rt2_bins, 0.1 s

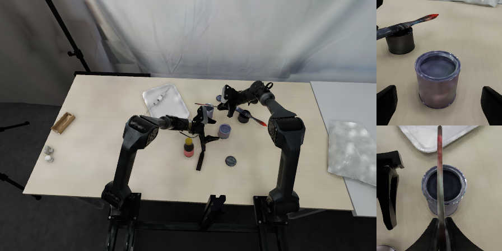R 465 -106 100, 10 63 -77, 99 -15 0, 6. L 356 -80 58, 12 -94 -33, -99 -13 1, 87. Camera -148 30 931, 52 2 -86, 4 -100 0

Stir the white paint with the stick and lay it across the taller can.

0 128 128 126 128 128 128 255 128 128 128 128 128 128 31
